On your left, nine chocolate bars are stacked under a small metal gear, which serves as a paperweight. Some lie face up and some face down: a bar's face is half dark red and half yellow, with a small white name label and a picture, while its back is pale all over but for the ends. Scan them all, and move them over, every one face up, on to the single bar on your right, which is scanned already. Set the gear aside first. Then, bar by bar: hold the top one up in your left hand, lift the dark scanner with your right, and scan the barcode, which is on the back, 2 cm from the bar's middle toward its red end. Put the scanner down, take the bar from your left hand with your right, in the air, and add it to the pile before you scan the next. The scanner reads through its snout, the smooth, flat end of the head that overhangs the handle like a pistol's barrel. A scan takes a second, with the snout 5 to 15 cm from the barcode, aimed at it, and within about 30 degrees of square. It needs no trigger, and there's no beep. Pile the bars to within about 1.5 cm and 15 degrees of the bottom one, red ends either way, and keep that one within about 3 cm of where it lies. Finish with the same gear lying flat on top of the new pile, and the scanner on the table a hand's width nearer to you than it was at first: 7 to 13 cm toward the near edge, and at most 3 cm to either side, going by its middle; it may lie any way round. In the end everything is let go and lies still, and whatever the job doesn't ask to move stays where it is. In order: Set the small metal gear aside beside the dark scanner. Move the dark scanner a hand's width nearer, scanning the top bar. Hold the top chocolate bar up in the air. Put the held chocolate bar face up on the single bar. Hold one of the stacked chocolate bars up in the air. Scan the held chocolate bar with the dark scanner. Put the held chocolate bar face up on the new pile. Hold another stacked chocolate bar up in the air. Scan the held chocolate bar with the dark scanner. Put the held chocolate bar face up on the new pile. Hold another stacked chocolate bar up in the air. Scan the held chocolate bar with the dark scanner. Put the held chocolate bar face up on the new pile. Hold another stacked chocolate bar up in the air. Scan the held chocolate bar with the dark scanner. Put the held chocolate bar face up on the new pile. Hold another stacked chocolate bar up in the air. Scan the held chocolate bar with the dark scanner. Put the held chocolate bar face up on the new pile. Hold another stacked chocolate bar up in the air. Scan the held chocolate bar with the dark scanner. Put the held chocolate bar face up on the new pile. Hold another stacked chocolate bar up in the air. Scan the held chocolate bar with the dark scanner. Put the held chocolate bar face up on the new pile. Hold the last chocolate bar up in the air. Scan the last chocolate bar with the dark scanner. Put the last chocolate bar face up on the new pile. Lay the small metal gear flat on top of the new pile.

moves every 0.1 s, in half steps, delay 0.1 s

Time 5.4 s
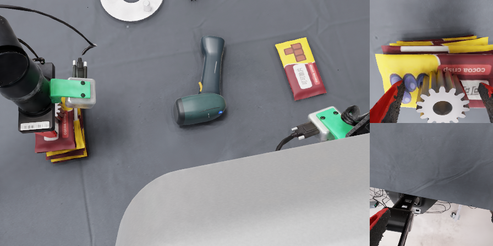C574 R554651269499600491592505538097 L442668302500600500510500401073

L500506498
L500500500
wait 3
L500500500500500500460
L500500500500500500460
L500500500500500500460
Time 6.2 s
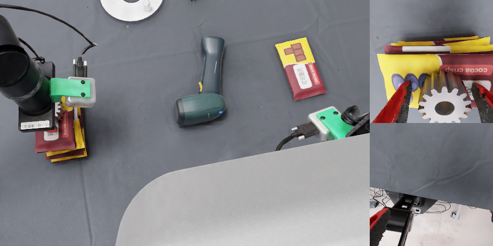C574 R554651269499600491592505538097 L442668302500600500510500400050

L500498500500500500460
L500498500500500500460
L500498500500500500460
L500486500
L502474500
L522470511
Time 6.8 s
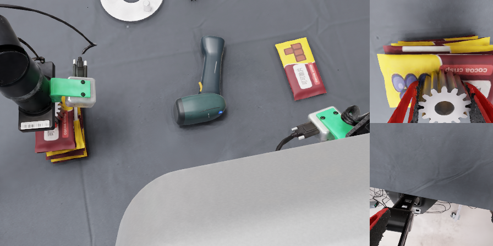C574 R554651269499600491592505538097 L443668302500600499510499401042

L537464526
L578498547
L603534561
L625558566
L634564563
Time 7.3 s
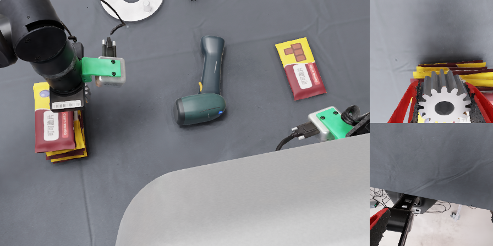C574 R554651269499600491592505538097 L456669312500600500511500401042

L623578557
L611588553
L576582529
L547568512
L520540504
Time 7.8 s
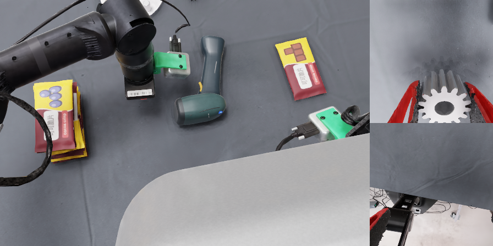C574 R554651269499600491592505538097 L479689323500600499510499400042

L503522505
L501506504
L501502506
hold
L499498504
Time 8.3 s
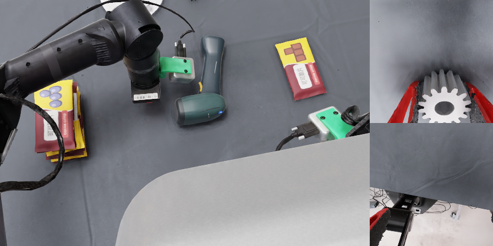C574 R554651269499600491592505538097 L480693323500600499510499401042

hold
hold
R500500500500500500484 L500498502502500500540
R500500500500500500484 L500498500502500500540
R500500500500500500491 L498472500500498500540
R500500502 L498448498500498500524
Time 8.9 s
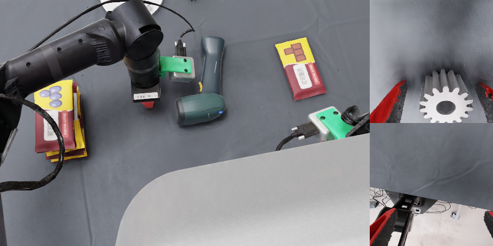C574 R554651269499600491592505538083 L481693324500600500510500401076

R489504514502480502500 L477424501500480502509
R478508526502462502500 L457414499500460502500
R457516546503438505500 L428416495498432502500
R442520559503416505500 L405422486495410503500
R434524568503408505500 L388430478491398504500
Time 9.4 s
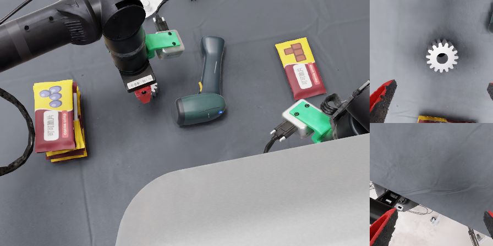C574 R549652276499600492571507570082 L474676322501600498547498412092

R432524569503404505500 L387434474489394504500
R430526569503404505500 L386440467489394506500
R430526567503404505500 L388444462487394505500
R430526567503404503500 L408456464487414505500
R430526567503402503500 L421466469489434506500
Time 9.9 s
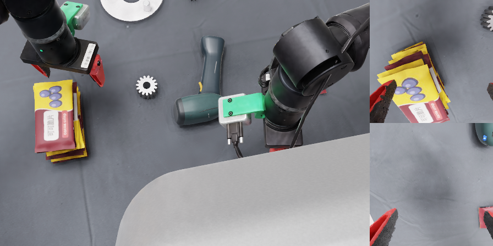C574 R534658295500600494487505599082 L449661315504599489599495487092

R428526566503402503500 L457482481493464505500
R428526566503404503500 L480492490498486502500
R428524566502404500500 L493496494
R427524564502404500500 L497496495
R433522555502416502500 L497498497
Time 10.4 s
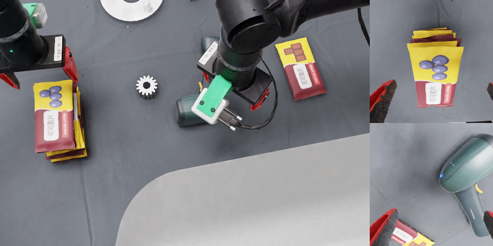C574 R519664314502600498412502548082 L442658312505599486599497511092

R441520547502428502500 L498498498
R461514528500456500500 L498498498
R477508511500482500500
R488506499500492500500
R494504499
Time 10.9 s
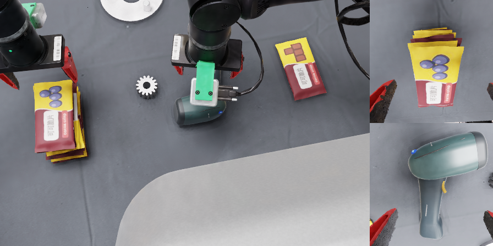C574 R509667323501600500400501505082 L442658312505599486599497511092

R497504497
hold
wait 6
R504508501 L500514500498500502500
R508516500 L500530500
R515544497500504500500 L502548502497498503500
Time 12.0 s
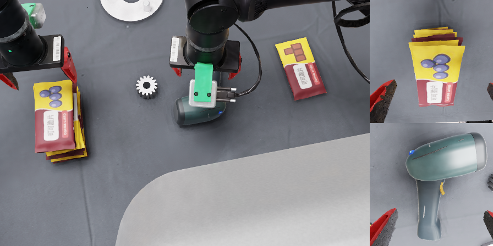C574 R508668323501600500400501504082 L441658311504599485599497511092

R517568496 L504564501495498503500
R518584494 L506554501
R512586492 L506540501496500501500
R508570493 L505522503
R504552493 L505510503
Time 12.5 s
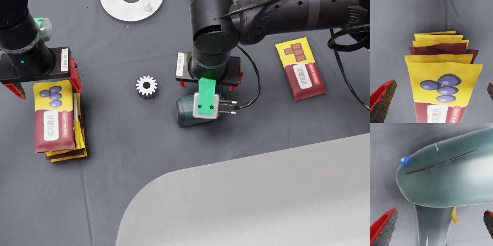C574 R511683323501600501400501506082 L441669311502598482599500513092

R501528494 L503506503
R499514496 L502506502
R498504498 L502506502
L502506502
L502504500
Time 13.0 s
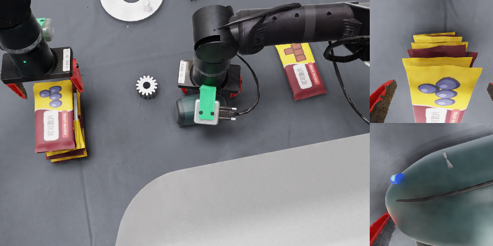C574 R511689322501600500400501506082 L441669311502598482599500513092

hold
hold
hold
R500500500500502502460 L500500500500500500460
R500500500500502500460 L500500500500500500460
R502500502498500500460 L500500500500500500460
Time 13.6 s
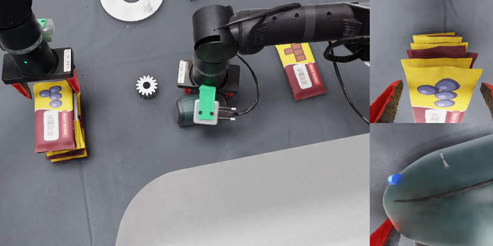C574 R511689322501600500400501507058 L441670311502598482599500513072

R500500500498500500460 L500500500500500500460
R500500502500500500460 L500500500500500500460
R500500502500500500460 L500500500500500500460
R500500500500500500460
L500490500
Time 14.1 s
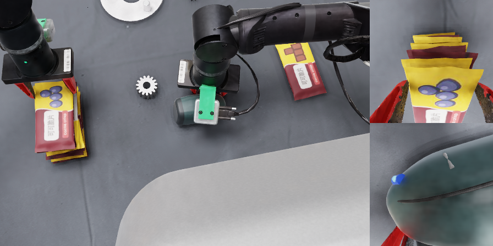C574 R511689322501600500400501506045 L441670311502598482599500513066

L500482500
L509462496500500492490
L518444494499498484490
R500490500 L541448482497494454490
R500482500 L559462472495490429490
R503460488499504504490 L568470461491484416490
R503436478500506508490 L573474456489482410490
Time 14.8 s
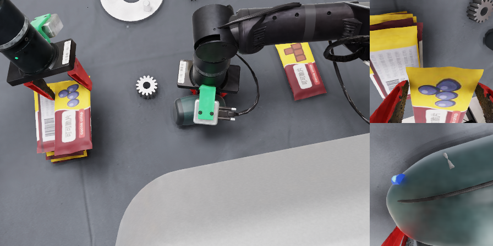C574 R511688321500600498400501508045 L454659307540589479591462515066

R510428445503512523490 L571478454488484412490
R520432416505520536490 L567482457489484416490
R530444398500518537490 L546490469490486441490
R533450403499518535490 L525498481491490463490
R524468434499512524490 L510496492497496483490
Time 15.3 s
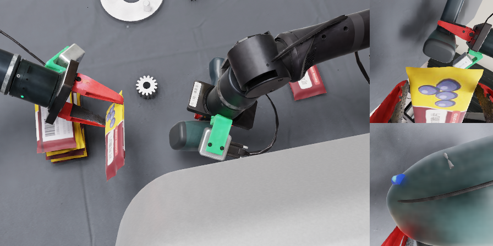C574 R512673301476597500405477523045 L472654298589542481546415527066

R516484463499504514490
R508494491501504506490 L496496501
R505496495 L496496501
L498496502
hold
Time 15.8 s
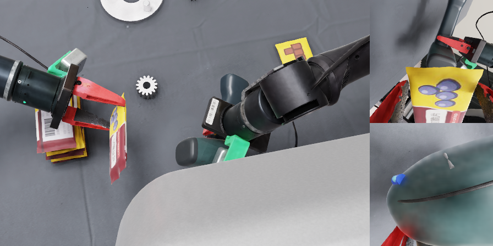C574 R515671294468595501409469527045 L473654297591538481542414528066

hold
hold
hold
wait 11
R501510504498500489490
R503522507498500481490
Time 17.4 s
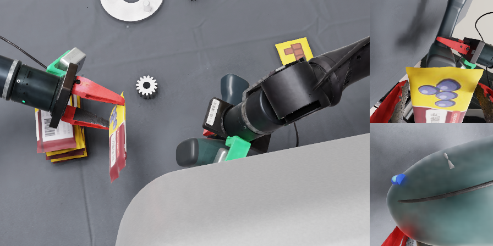C574 R515670294468595500409469527045 L473653297591538482541414528066

R505560515498502463490
R503592513497502448490
R496588499494500460490
R488570481492498478490
R494540482496498491490
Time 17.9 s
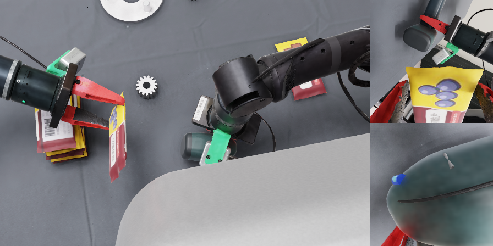C574 R517685299498600500405498530045 L473653297591538482541414528066

R498522489
R502508492
R503506495
R503504497
R503504497
R503504497
R501504496
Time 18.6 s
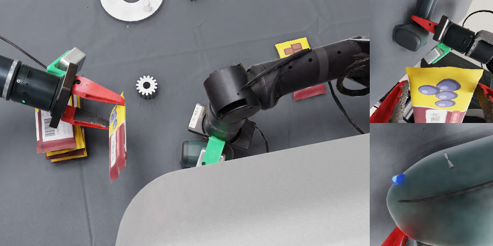C574 R517689298500600499404500530045 L473653297591538482541414528066

hold
hold
hold
hold
R500498500500500500540
R500498500500500500540
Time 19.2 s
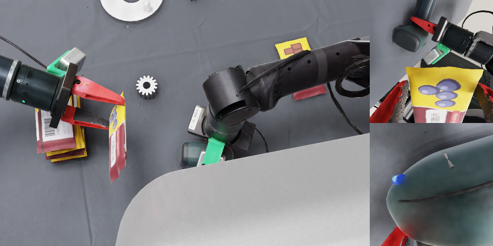C574 R517689297500600499404500529047 L473653297591538482541414528066

R500474500500500500537 L500506502499500506490
R502450500500500500517 L501514504497500512490
R498414510500494502500 L508538518492502535490
R496394518501490504500 L518558529486502556490
R478390536503466517500 L537558547484500574490
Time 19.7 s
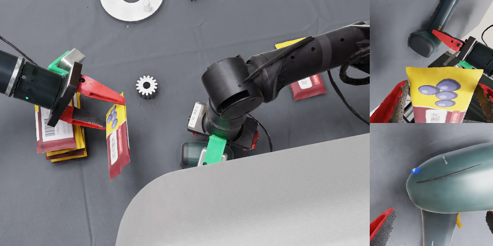C574 R517678296501600497403502526086 L472660300583553481556425535066

R465398548500444527500 L547556557484494585490
R449414546512424521500 L561540570487490587490
R434428539524410513500 L570528572487486587490
R426456513524422503500 L571512562492488568490
R430476493524438495500 L569502550495490550490
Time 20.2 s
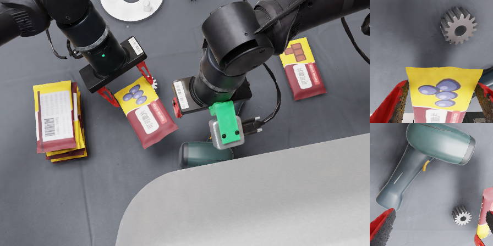C574 R506659305488599500408489463086 L479672315528593476583488554066

R453490488516462493500 L542500525496494528490
R474498488505486497500 L524500511499500512490
R491500496 L506500501
hold
hold
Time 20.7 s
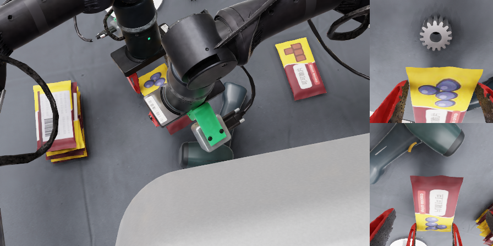C574 R497656303490599506419495442086 L486672319513596475582504557066

hold
hold
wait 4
R500516500
R498530502
R498550500
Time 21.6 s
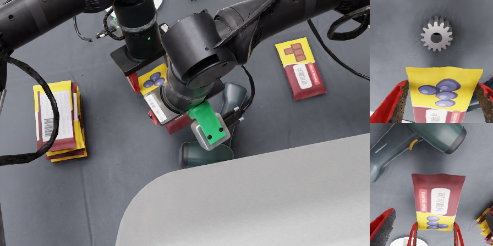C574 R497657304490599507419496442086 L485672319512596475582505557066

R497562497498504500500
R499554494
R500540492
R497520493
R497510495
